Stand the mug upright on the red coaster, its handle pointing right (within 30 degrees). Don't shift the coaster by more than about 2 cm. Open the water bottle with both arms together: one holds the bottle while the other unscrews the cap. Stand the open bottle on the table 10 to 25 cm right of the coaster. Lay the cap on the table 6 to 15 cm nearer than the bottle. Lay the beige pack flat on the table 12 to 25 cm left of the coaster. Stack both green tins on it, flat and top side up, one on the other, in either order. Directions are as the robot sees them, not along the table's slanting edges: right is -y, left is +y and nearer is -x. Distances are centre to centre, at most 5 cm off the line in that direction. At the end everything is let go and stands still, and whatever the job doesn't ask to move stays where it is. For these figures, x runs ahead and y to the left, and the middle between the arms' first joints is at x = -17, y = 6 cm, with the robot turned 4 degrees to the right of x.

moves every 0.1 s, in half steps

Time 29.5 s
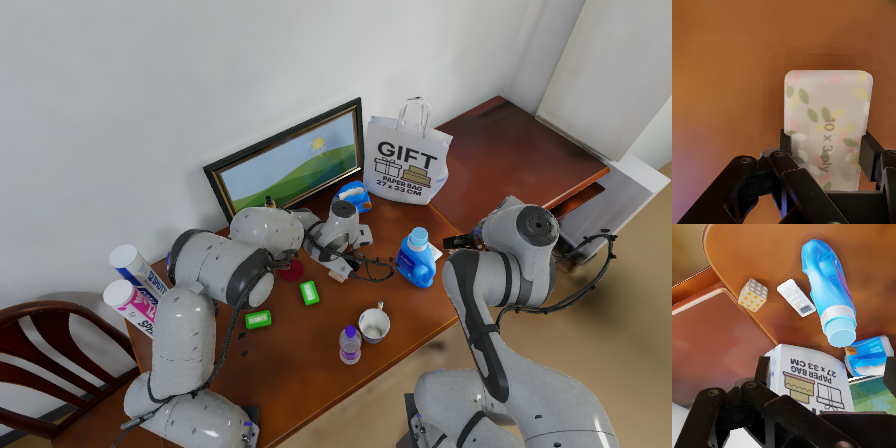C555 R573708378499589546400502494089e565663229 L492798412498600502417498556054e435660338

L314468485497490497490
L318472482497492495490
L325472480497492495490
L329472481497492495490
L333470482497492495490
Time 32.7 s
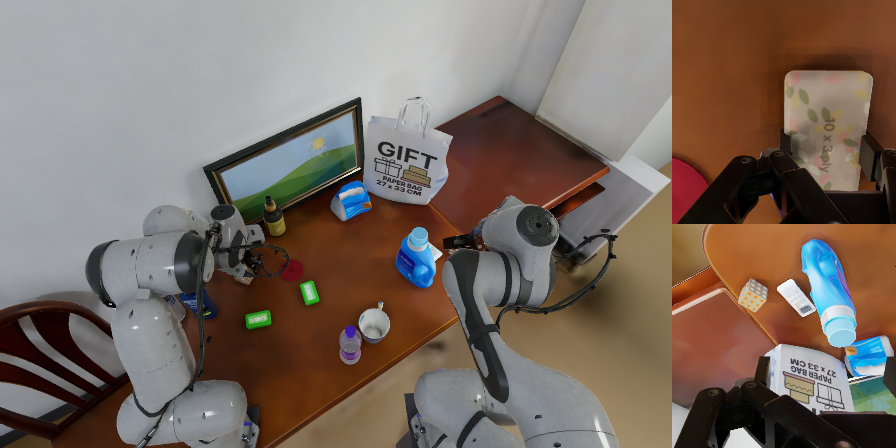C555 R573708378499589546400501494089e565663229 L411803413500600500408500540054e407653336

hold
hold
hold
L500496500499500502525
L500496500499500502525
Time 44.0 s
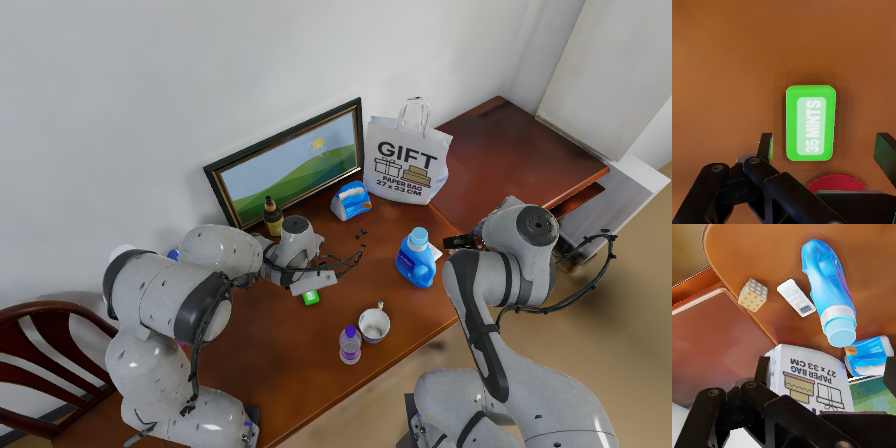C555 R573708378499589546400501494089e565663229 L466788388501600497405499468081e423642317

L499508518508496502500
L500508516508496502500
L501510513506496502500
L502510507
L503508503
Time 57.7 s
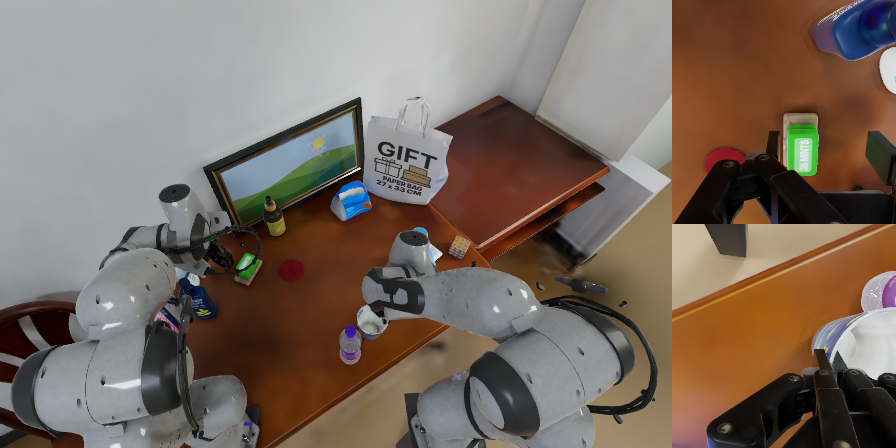C555 R526777354487597479402484487006e564635283 L401753389500600500408500539070e414635282

R515488498498502493495
R513488499
R508490502
R503492503
R499496502
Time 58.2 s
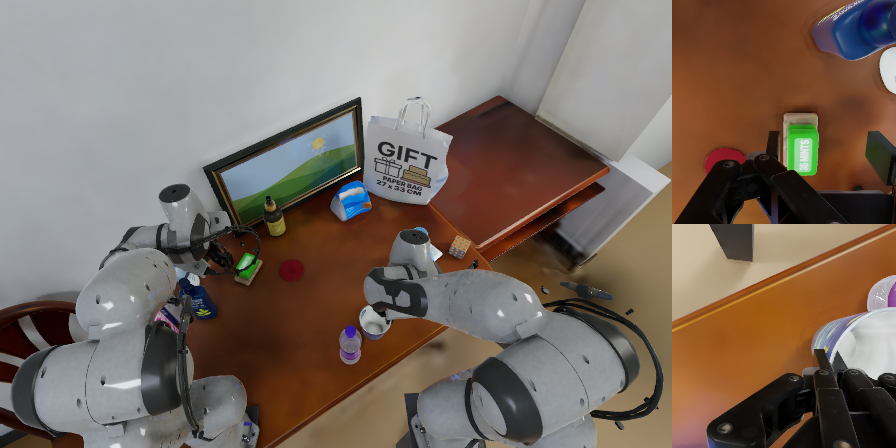C555 R528775353489597478402486488006e565636282 L401753389500600500408500539070e414635282

hold
hold
hold
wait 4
R485498519499508502495
R468494533499516502495
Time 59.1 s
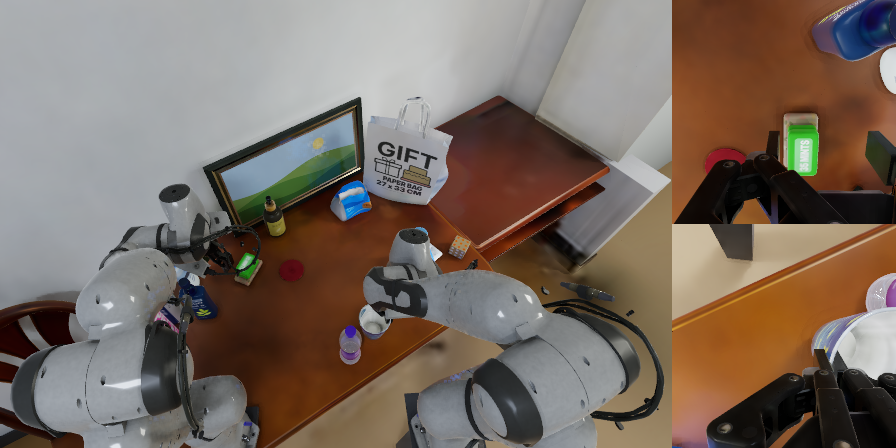C555 R527774354489597479401487490006e564636282 L401753389500600500408500539070e414635282

R440494560499528502495
R414498582498536501495
R394504594497542503495
R380510600497546503495
R373516600497548503495
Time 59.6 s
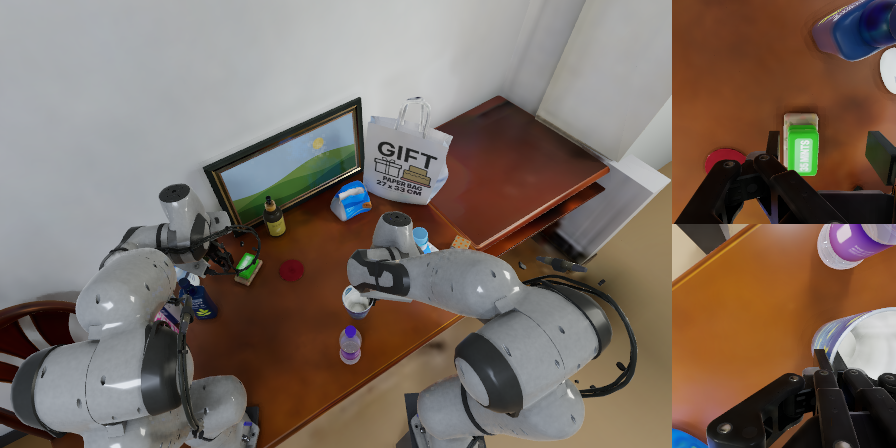C555 R514771368486597482401488512006e559635293 L401753389500600500408500539070e414635282

R368518597499548504495
R363516592498548506495
R360514589498550506495
R359514584498550506495
R358514582500550506495
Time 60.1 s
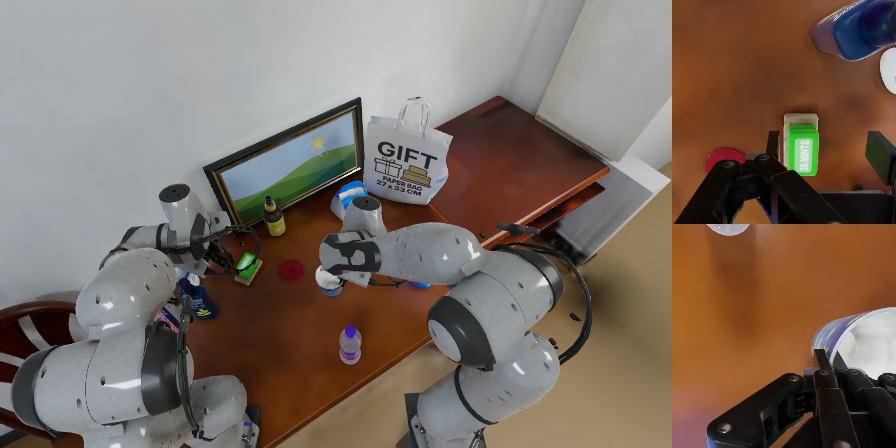C555 R491771384481597486409488541006e552638309 L401753389500600500408500539070e414635282

R356514579501548504495
R357514577501548504495
R357516575501548502495
R359518576502548501495
R367534572502548501495
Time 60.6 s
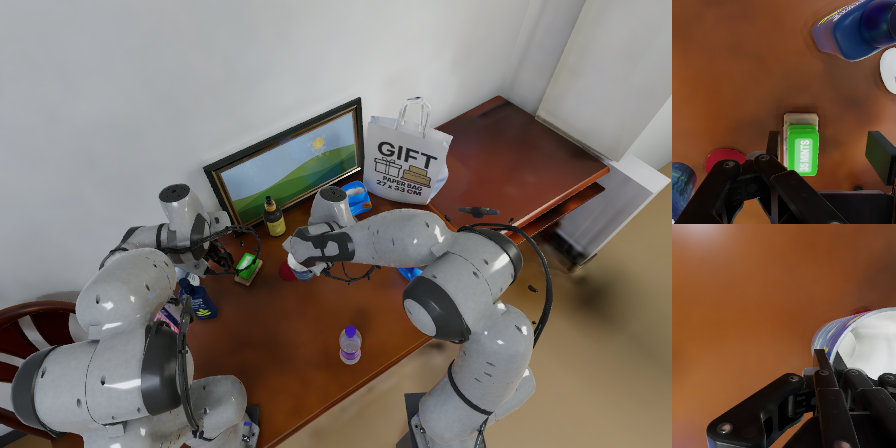C555 R467770396476597493426487566006e543644321 L401753389500600500408500539070e414635282

R376548568502550501495
R414564551502538501495
R448576538502526501495
R477570525504514499495
R491560518504508499495
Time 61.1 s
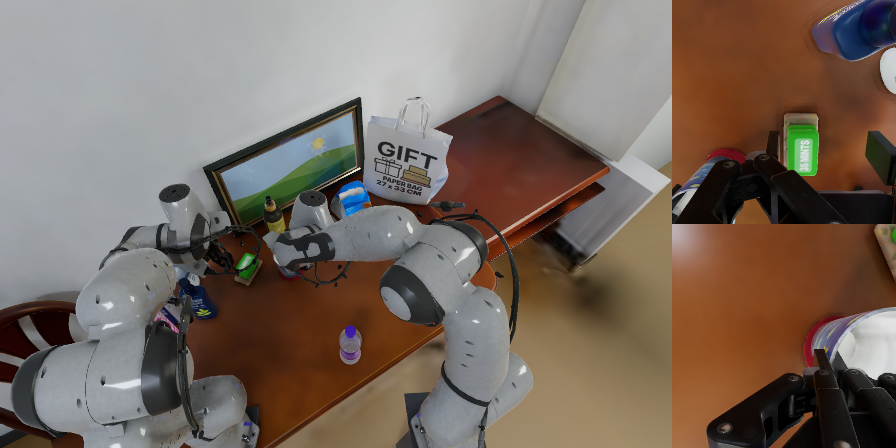C555 R454779402475597496440488579006e536651331 L401753389500600500408500539070e414635282

R494538513504504499495
R493522511
R494512509506502500495
R494510507506502500495
R497512505506502500495
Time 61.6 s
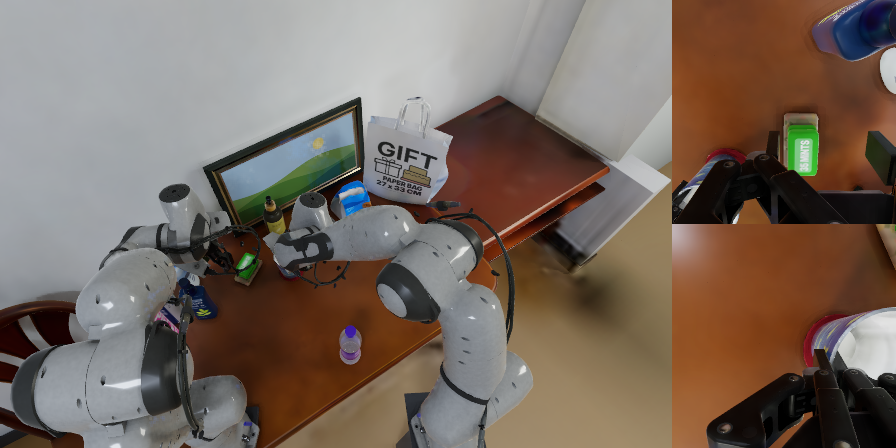C555 R454781403475597496441488579006e534653332 L401753389500600500408500539070e414635282

R497512505506502500495
R497512503
R500510500
R502508499
R505504497
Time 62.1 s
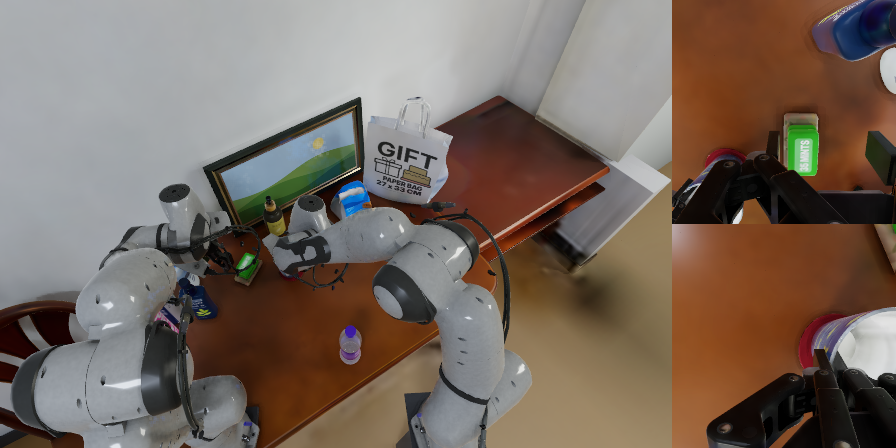C555 R453782404475597499441486580006e533654332 L401753389500600500408500539070e414635282

R505500497
R505498497
R505498497
R505498497
R505498497
R505498497
R505498497
R503498497
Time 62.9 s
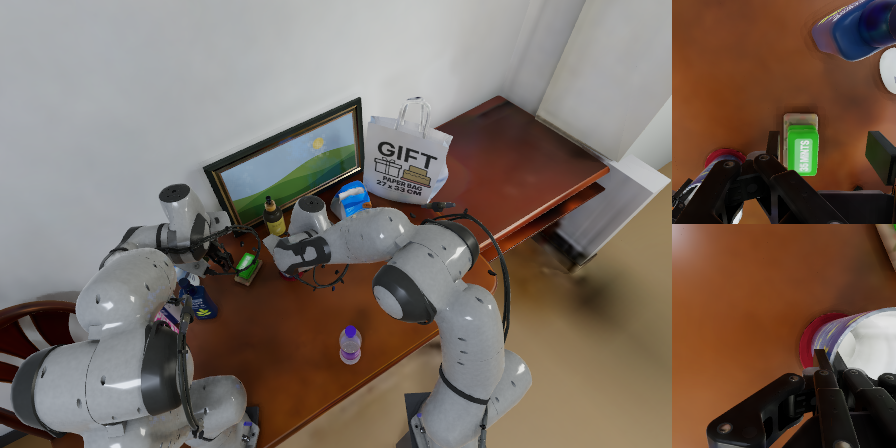C555 R453783404475597499441486580006e533654332 L401753389500600500408500539070e414635282

R503498497
hold
hold
hold
hold
hold
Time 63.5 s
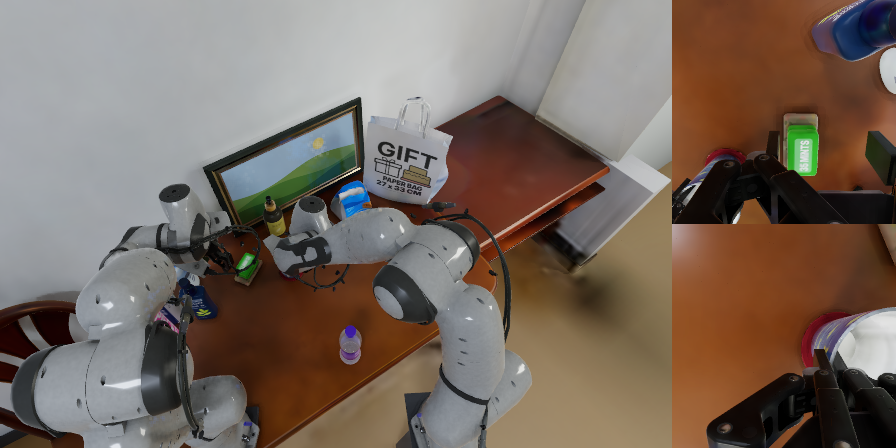C555 R454783404475597499441486580006e533653332 L401753389500600500408500539070e414635282

R500498500498498499527
R500496500498498499527
R500496500498498499525 L515482492500504500485
R500498500498498499516 L527464484500510500485
R507478498498500499507 L570454463500520500489
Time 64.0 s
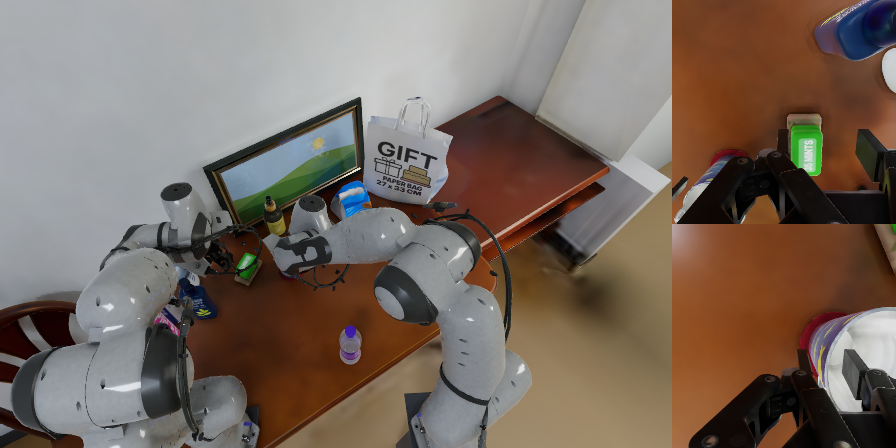C555 R454781404475597499441486580033e534652331 L403751388499600499409500541056e415635280

R513456499 L604450445502528499500
R530426498489516511540 L634456426502532499500
R545402496479534523540 L648466414503534497500
R572404488471552538540 L652474404503532495500
R594416480468560549540 L650480404504530493500
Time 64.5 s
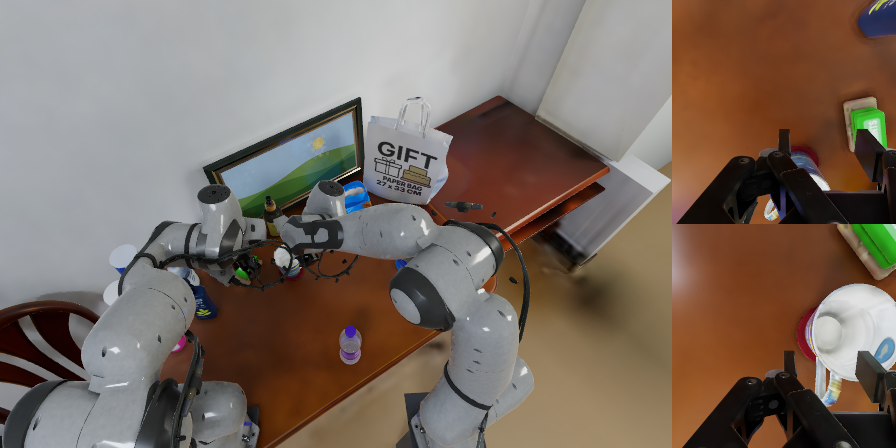C555 R460768406462593495460489591058e541647326 L428743377497600498420499560056e416638266

R609440473472564557536 L648482405504530493500
R616460471478566558527 L647482407504530493500
R614482469486566560518 L649482410504530493500
R610498470490568561509 L648482412502530494500
R607518473499568564500 L648482412502530494500
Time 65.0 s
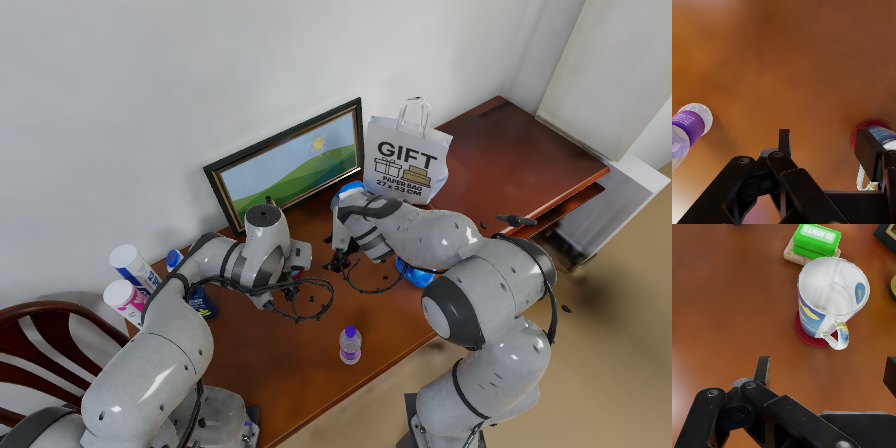C555 R481762403428569508508496600089e553640316 L456739361497600500434498575056e413641254

R608534477506568564500 L650482414500530494500
R606554485514570562500 L652478419498528491500
R603572493521570560500 L654476419498528491500
R579578499524562550500 L656480422496530493500
R558584507523552539500 L660486423493532494500
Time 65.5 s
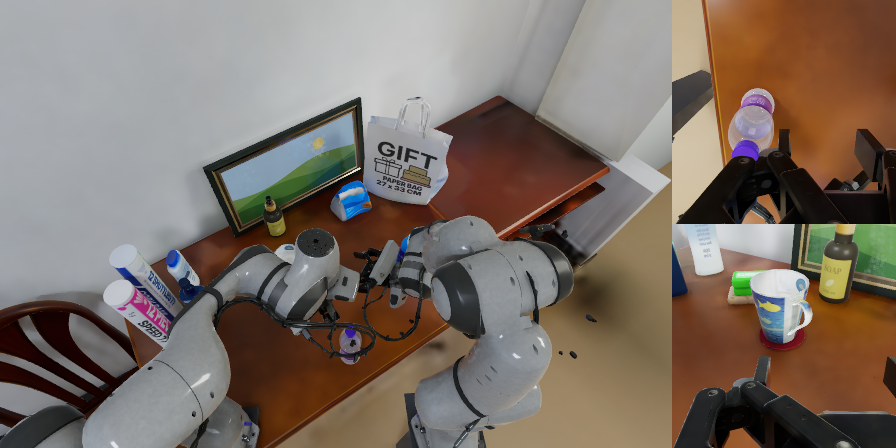C555 R497770399418533547550500587089e558640319 L483735345497600504451495587056e411642252

R532568511515534521500 L635508437491528494500
R517552513508518508500 L613528452489526493500
R508532515502510501500 L573530474489516493500
R506518516 L548524492492508492500
R506512516 L531514502492502492500
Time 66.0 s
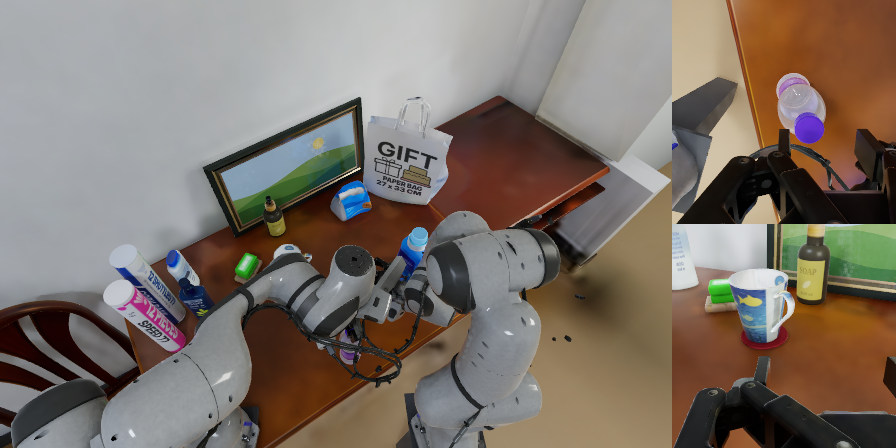C555 R500776399421525556558501581089e558645329 L497737337496600502462496593056e413640258

R505512514 L524506504494502490500
R504514509 L522504504496502491500
R503514505 L522502504496500491500
R501514502 L518502503496502493500
R499512502 L512502501497502495500
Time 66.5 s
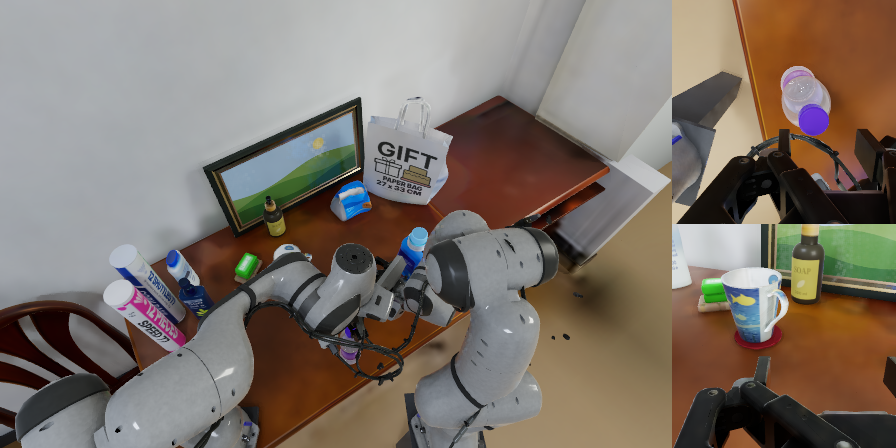C555 R501777400422525558560500580089e558645330 L499738337499600501462499592056e414639259

R500508500 L506502502
hold
hold
hold
hold
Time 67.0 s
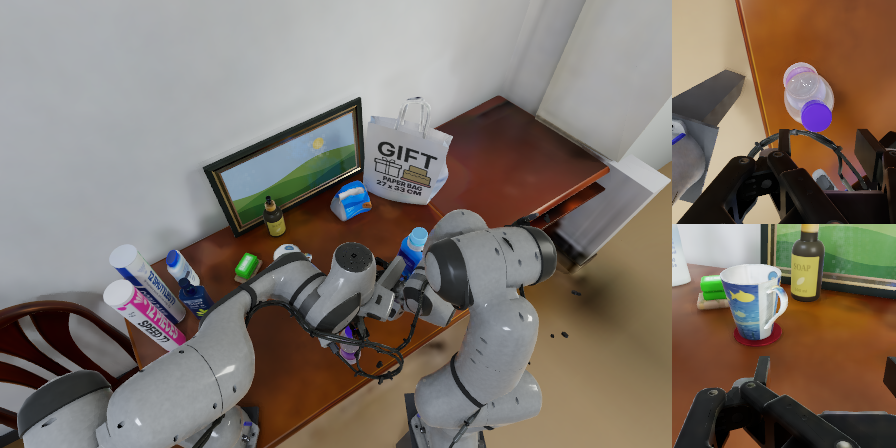C555 R501778400423526558560500580089e558646331 L500738337500600500463500593056e414639260

hold
hold
hold
R498496499
R498496499
R498496499
R498496499
R498496499
R498496499
R499496498
R499496498
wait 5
L496522499
L494544498
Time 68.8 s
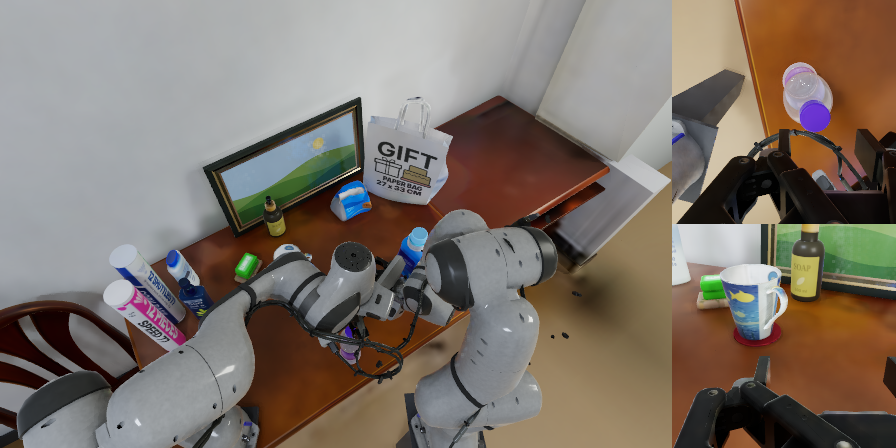C555 R501777400423526558560500580089e558646330 L500738337500600500463500593056e414639260

L496560499
L498570499
L502568499
L504564499
L506546500
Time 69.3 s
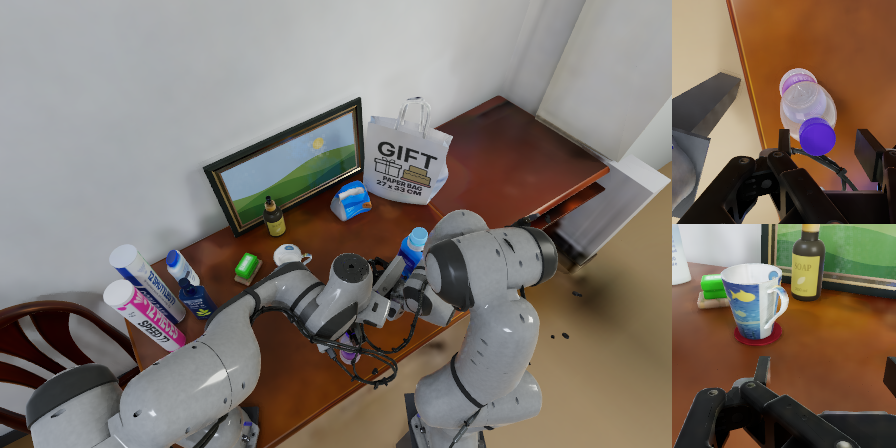C555 R501777400423526557560500580089e558646330 L498748338499600501463499593056e416638262

L507530498
L507518498
L507514498
L507512498
L507512498
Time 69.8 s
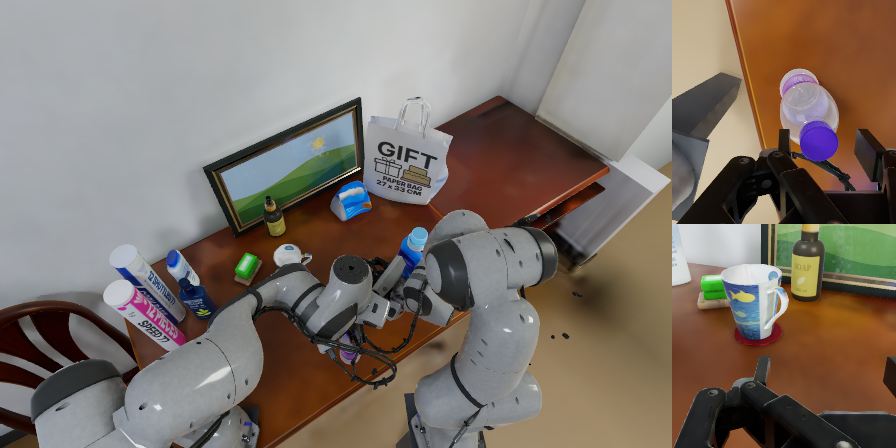C555 R501777400423526558560500580089e558646330 L498750338499600501463499593056e416638263

L507510498498498499460
L505506497498498499460
L502502499498498499460
L502500499500498500460
L502498501500498500468
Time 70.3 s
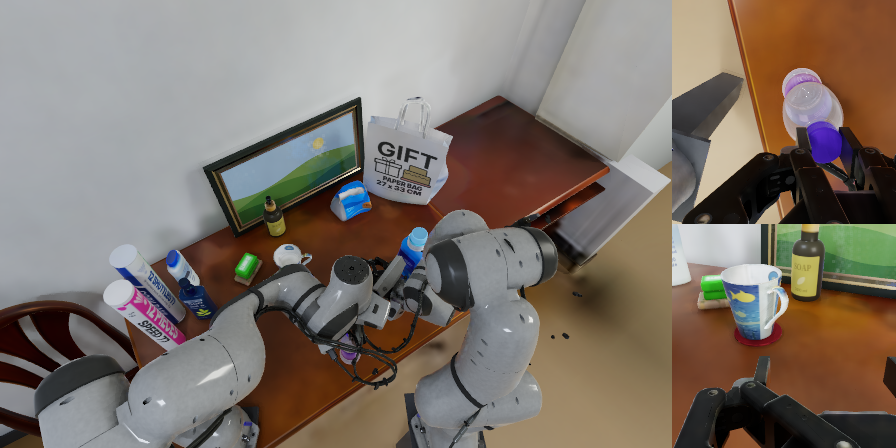C555 R501777400423526558560500580089e558646330 L499751337500600500463500593029e417638264

L502498501500498500471
L489482501500498500471
L477466502500498500471
L457452522500512500490
L440436540500526500490
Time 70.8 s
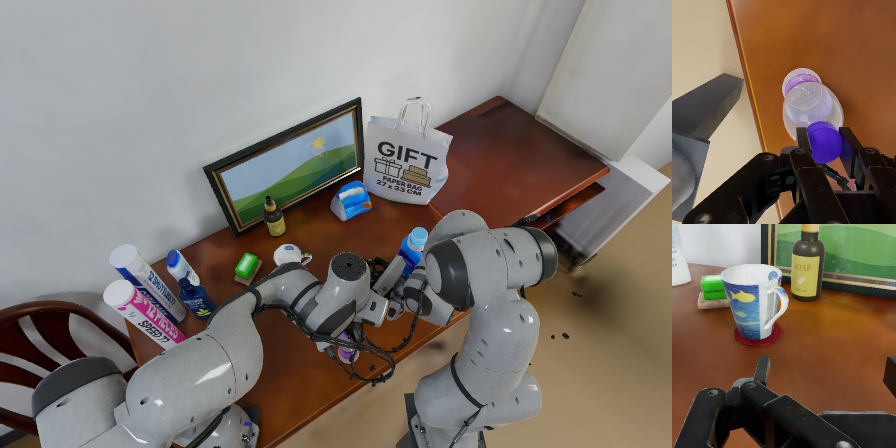C555 R501777400423526558560500580089e558646330 L497749339500600499465501593029e416638264

L428438574502544499490
L423444599504554501490
L422456620503560503490
L424466629503564505490
L434472636501566504490
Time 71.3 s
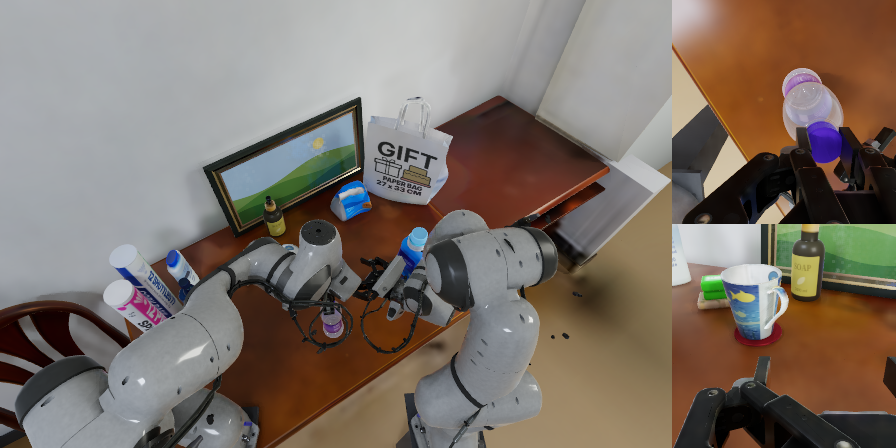C555 R501777400423526558560500580089e558646330 L485743355502600501491499600029e414637266

L443476640499568504490
L456480648499568504490
L465482652498570506490
L482482659500572506490
L494484660500574506490
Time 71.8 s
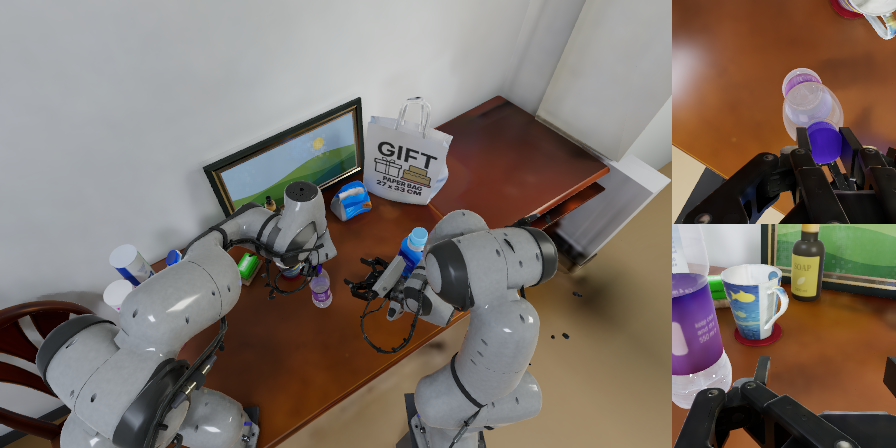C555 R501777400423526558560500580089e558646330 L476741379502600501531499595029e416635282

L517484658498574506490
L534484656498574506490
L552500638498574508490
L562516622498572508490
L544534584498554508490
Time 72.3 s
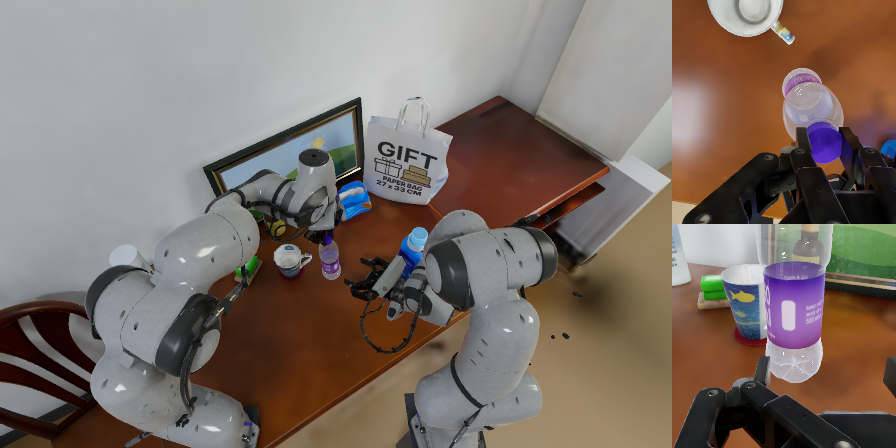C555 R501777400423526558560500580089e558646330 L484742406504600501571497570029e422639307

L525546552498538508490
L509540529500524508490
L499528518502516509490
L496508514504510507490
L496496514504508507490
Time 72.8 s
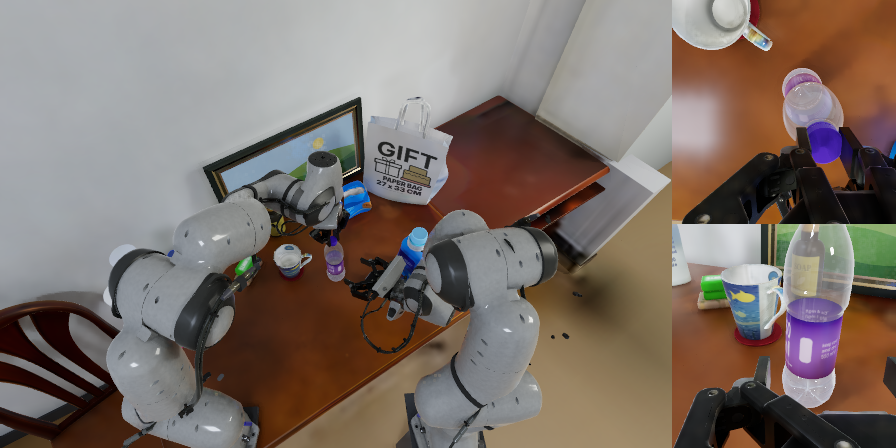C555 R501777400423526558560500580089e558646330 L486751409503600498578499563029e425642316

L494488513506508508490
L494488513506508508490
L494488513504508507490
L495488511504508507490
L495490509503506505490
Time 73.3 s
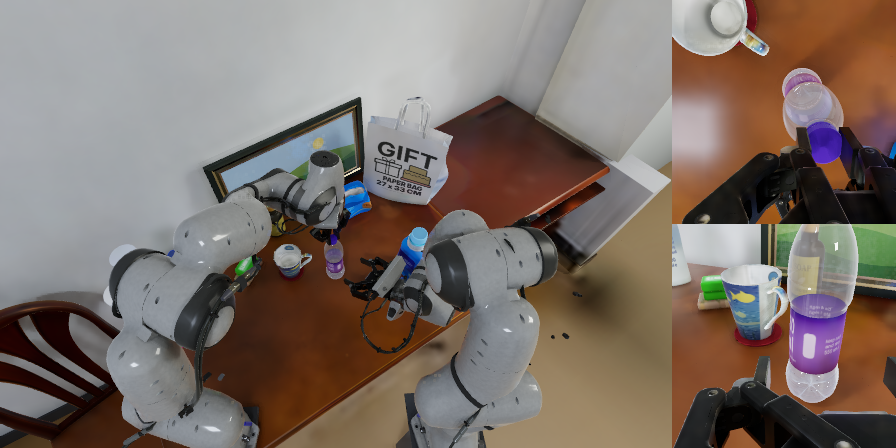C555 R501777400423526558560500580089e558646330 L487750410502600500579499561029e425642316

L495494505501504504490
L493498502
L492500500
L494500498
hold
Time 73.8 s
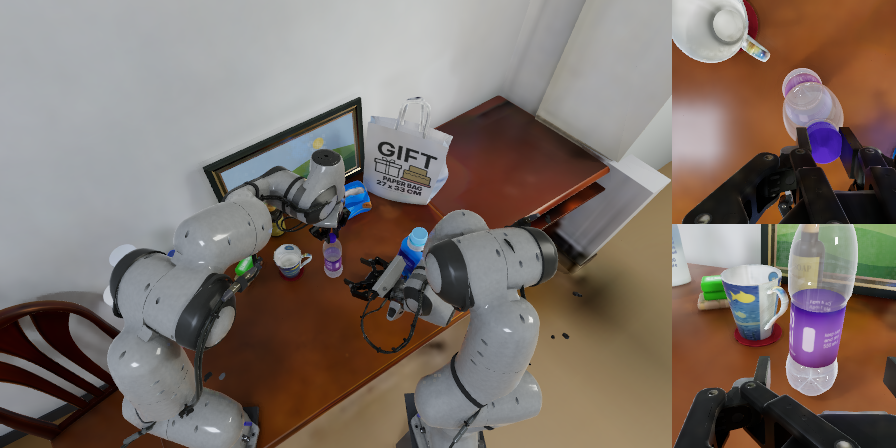C555 R501777400423526558560500580089e558646330 L486749411500600500580500560029e426643316

hold
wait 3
R487506511 L502504501
R474510520 L500508500
R450518540 L500508500
R430530553 L502506501
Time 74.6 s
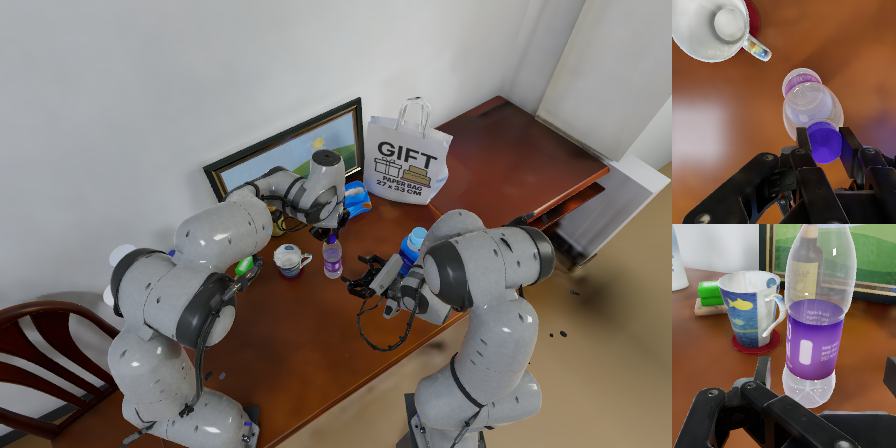C555 R497776403423525559560500580089e557646331 L486750410500600499580501560029e426643316

R419542561
R419552561
R432554554497498495500
R444552547497498495500
R466544534498498493500
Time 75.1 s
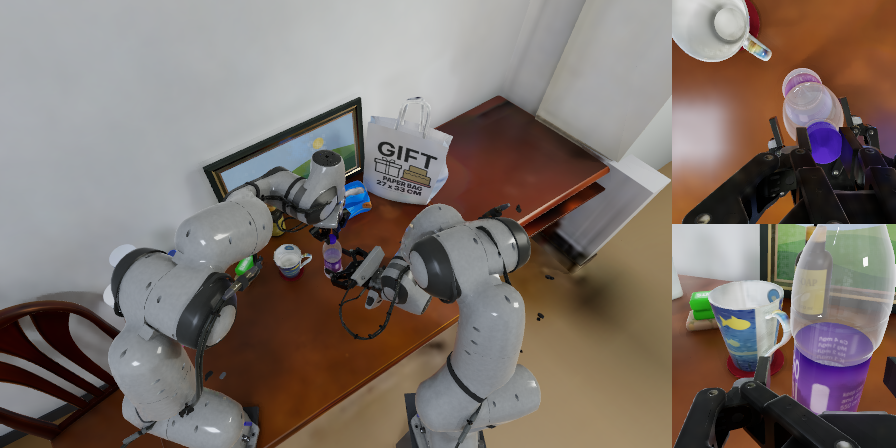C555 R485779411422523558559501580089e552651338 L486750410500600499580501560029e426643316

R482538522498500493500
R492530514498500493460
R495526509500500494460
R496524507500500494460
R497524505500500494460
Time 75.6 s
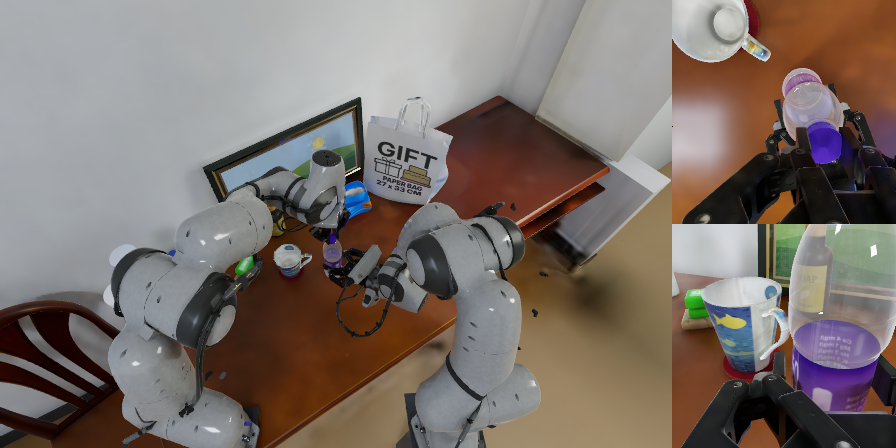C555 R483781413422524558560501580062e551653340 L486750411500600499580500560029e426643316

R497520505500500494460
R497516503499498496460
R499514502499498496460 L502498499502482501490
R500510500501498498460 L505494497502464501490
R501510498501498498460 L505494495502430501490
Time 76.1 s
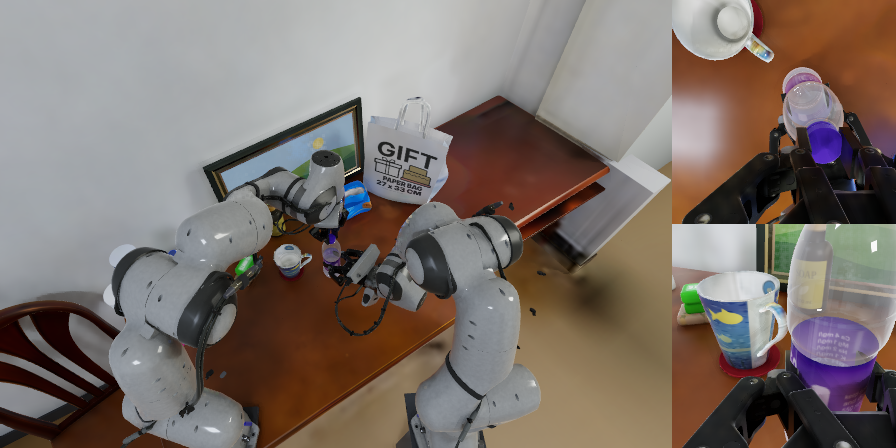C555 R483782414422525558560500580051e551654341 L485751411500600500574501568029e426643317

R501510496 L505494495502402499490
R501510496 L505492495502378499490
R501510496 L506490493501364498490
R501510496 L508488494501356498490
R502510494 L508486494501352498490
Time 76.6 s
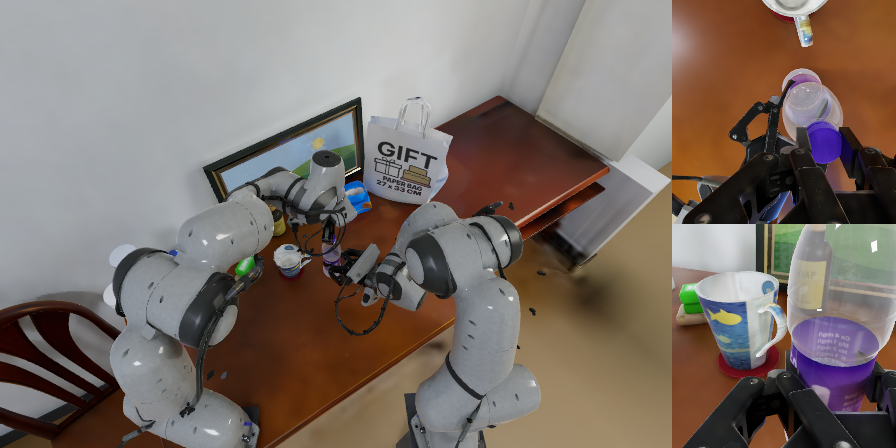C555 R483782414422525558560500580051e551654341 L485751411499600500504500600029e426643316

R502510494 L508482494501352498490
R502510494 L508478494501354496490
R502510492 L508474494501370496490
R502510492 L506472491499386496490
R501508490 L506468491497416495490
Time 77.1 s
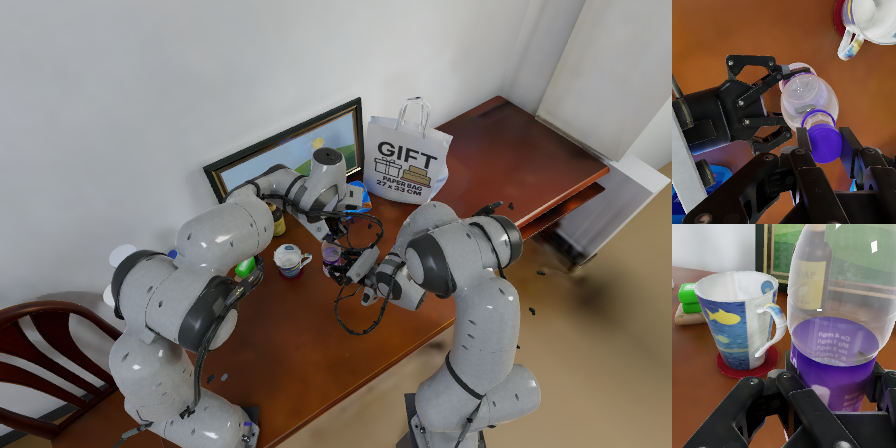C555 R483782415422525558560499580051e551654341 L487747413499600503430497571029e427642315

R502508492 L501470488495438497490
R502508492 L496472482492462498490
R502508492 L495474480492476498490
R502508492 L496484478492486498490
R502508492 L496494478490490497490
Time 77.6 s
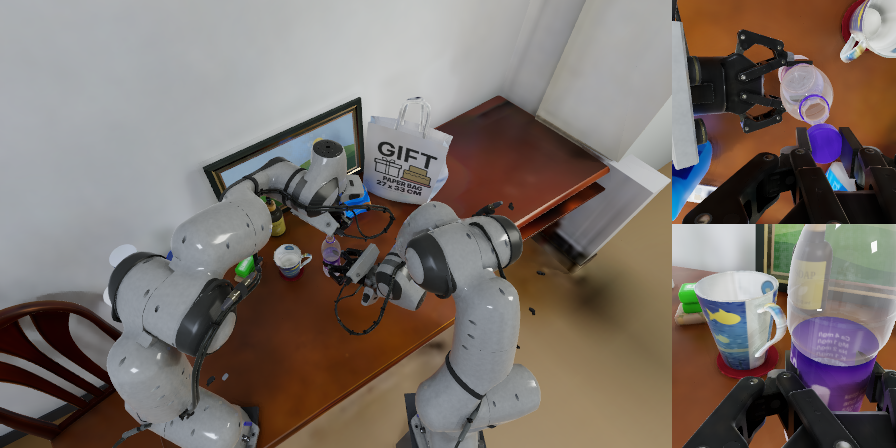C555 R483782415422525558560499580051e551654341 L487741414499600504418497557029e426642313

R502508492 L496502476490492497490
R502508492 L496506478490494497490
R502508492 L497506479492494498490
R502508492 L497506479492494498490
R502508492 L497504481494496498490
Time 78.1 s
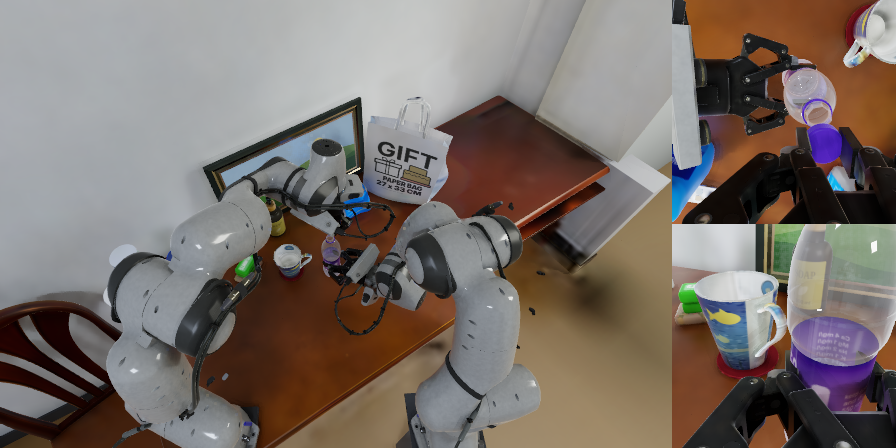C555 R483782415422525558560499580051e551654341 L487741412499600502417499555029e426642313

R502508492 L497504487
R502508492 L496502491
R502508492 L496502493
R502508492 L497500495
R502508492 L497500495
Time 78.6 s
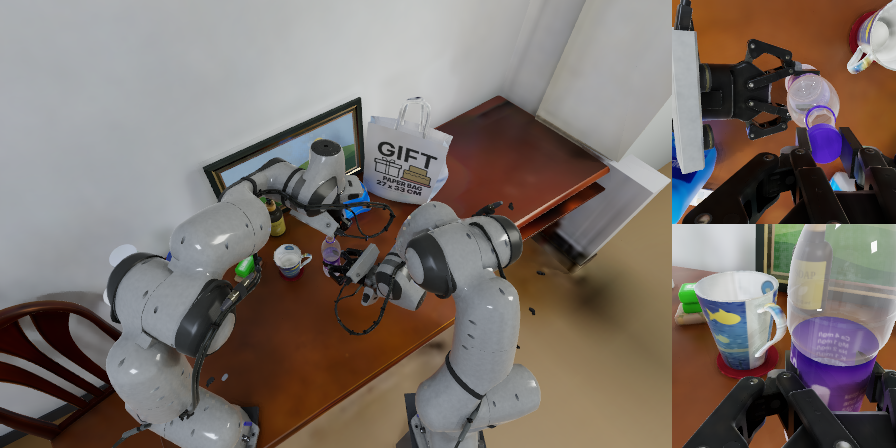C555 R483782415422525558560499580051e551654341 L487742411500600500416500555029e426642313

R502508492
R502508492
R502508492
R502508492
R502508492 L501502504
R502508492 L501502504
R502508492 L501502504
R502508492 L503502505
R502508492 L503502505
R502508492 L503502503
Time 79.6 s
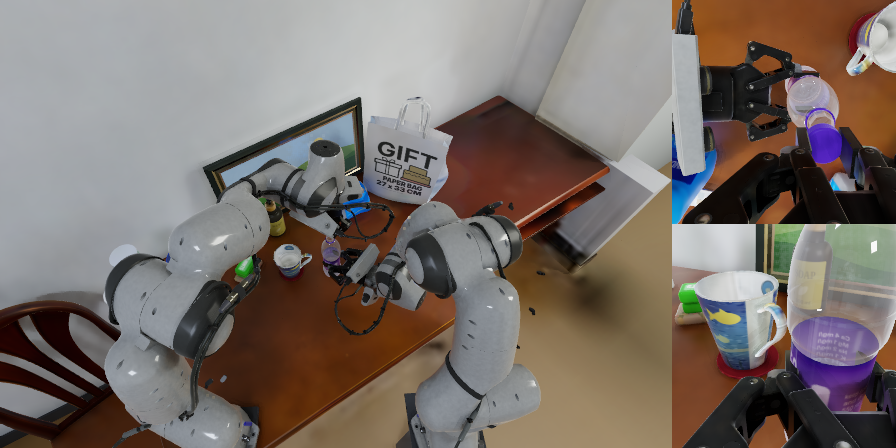C555 R483782415422525558560499580051e551654341 L486741411500600500416500555029e426641312

R502508492
R502508492
R502508492
R503508490498500499538
R503508490498500499539
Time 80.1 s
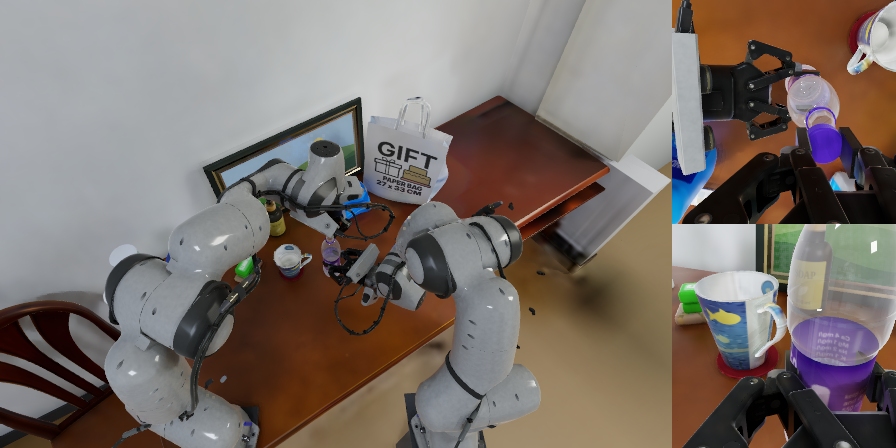C555 R483782414422525558560499580055e551654341 L486741411500600500416500555029e426641312

R505508491498500499538
R504504493498500499530
R507494498499500502521
R508486502501500502512
R520478495 L497494481500502500490
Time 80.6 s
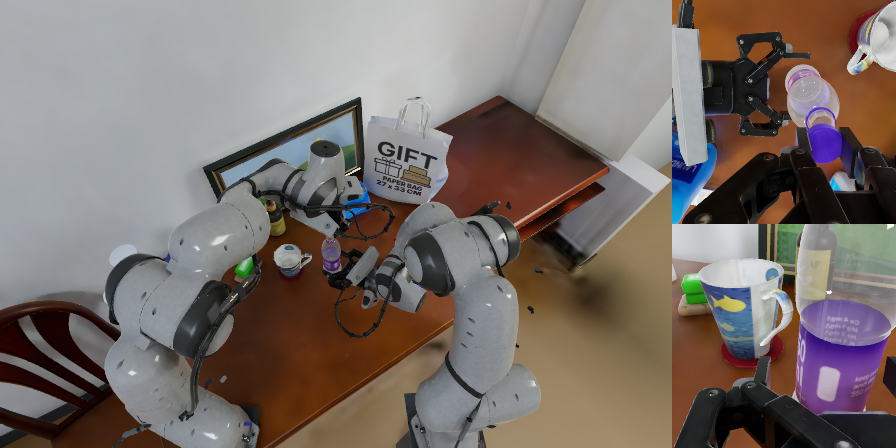C555 R483785413423527557559500580089e551655342 L486742411500600500416500555029e426641312

R531474484 L494488461498506499490
R562464461 L488510416500514500490
R587452439 L481530377500522500490
R611438426 L478572366501526498490
R623430421505500503500 L473606369501528498490
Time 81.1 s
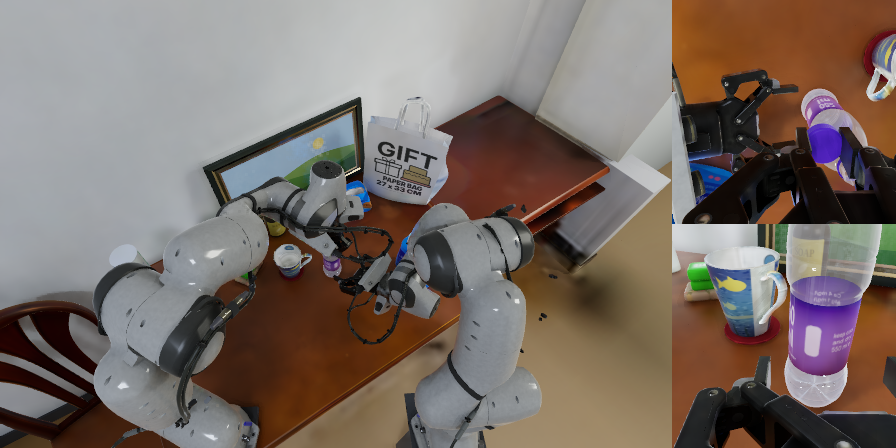C555 R494785406423529557559500580089e555652339 L486749397499600500421499561029e424639306

R608430430505500505500 L472636395501528498490
R587434439504500507500 L475654417501528498490
R551442458504498507500 L481662441501528498490
R524452473504498509500 L488668460500530500490
R507458483504498509500 L494668478500530500490
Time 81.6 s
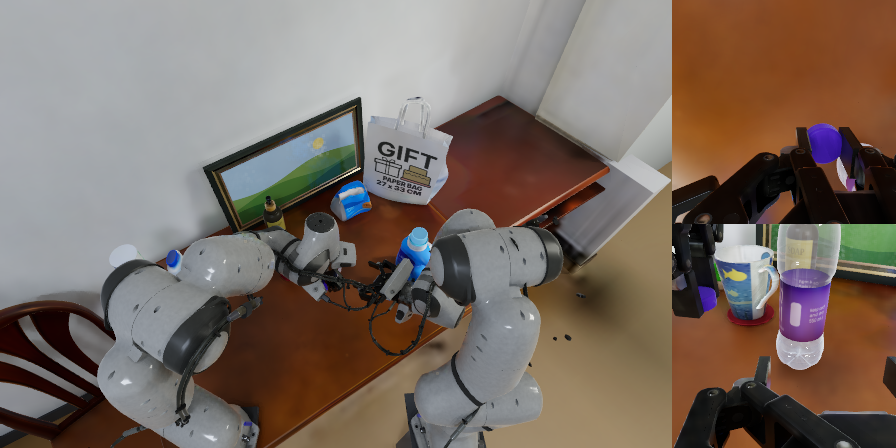C555 R507781399424529558560498580089e561646332 L482779382501600500431500572029e426640309

R501462490502498509500 L498666491499530502490
R503466490502498509500 L502636501499524502490
R502466492502498509500 L502608507499518502490
R504470493500500506500 L503570513501514502490
R505478495 L505544518502510501490
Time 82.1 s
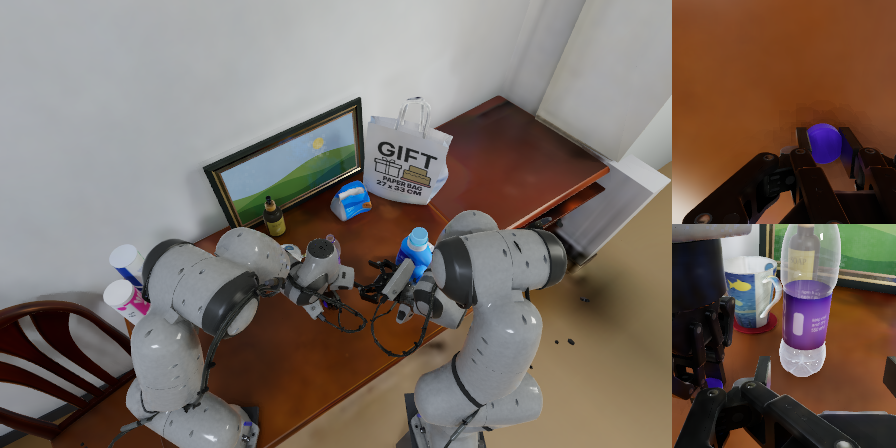C555 R508778398423527557559499581089e561645330 L482802379501600499437501578029e434648323

R501486496 L507522521502508501490
R499494498 L505508518501508502490
L504502516501508502490
R496504501 L504498516501508502490
R498506501 L503498513501508502490
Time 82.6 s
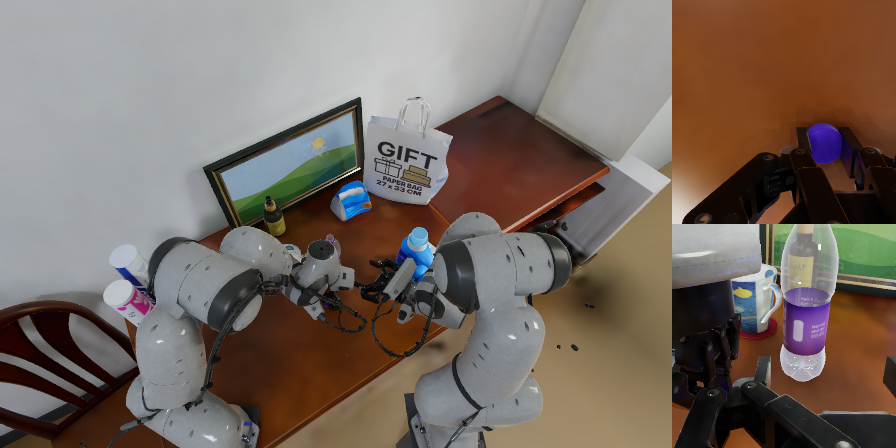C555 R508776397422526557559500580089e561644327 L482804380501600499437501578029e435650326

R497506503 L501498513501508502490
R499506504 L501500511501506502490
R499506504 L500502506
R499506504
R499506504
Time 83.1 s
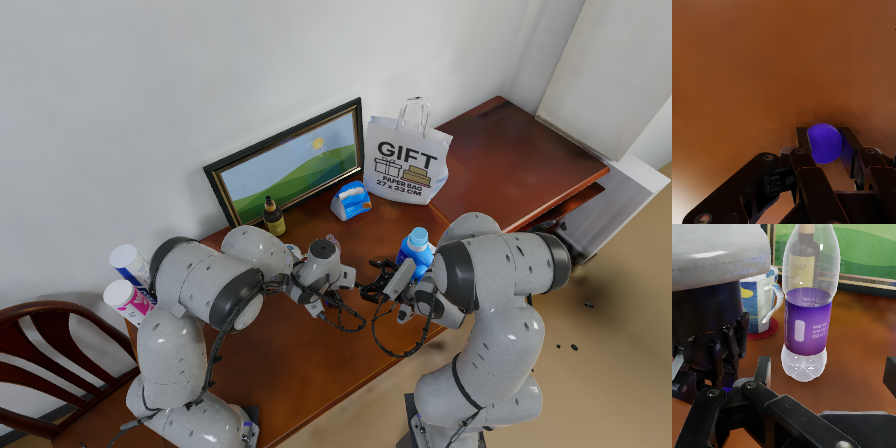C555 R508776397422526557559500581089e561644327 L483804382501600501440500580029e435650326

R501506504
R501506504
R501506504
R499504504
R499504504
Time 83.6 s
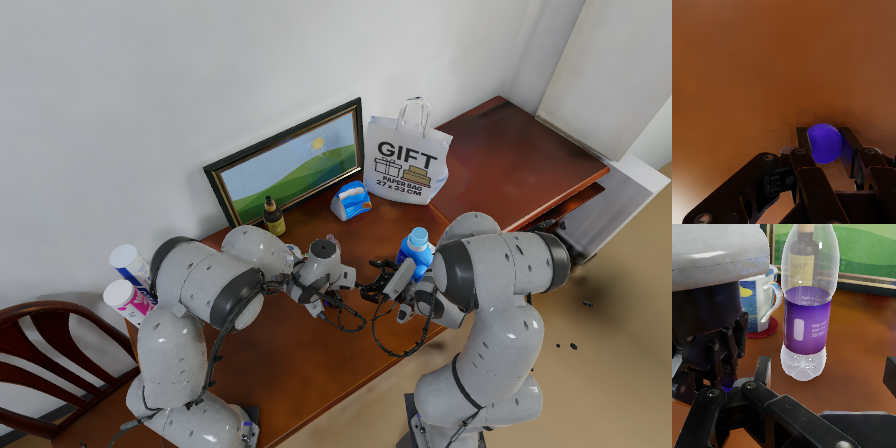C555 R508776397422526557559500580089e561644328 L483804382500600500440500580029e435651326

hold
hold
hold
hold
hold
L498498499500500500523
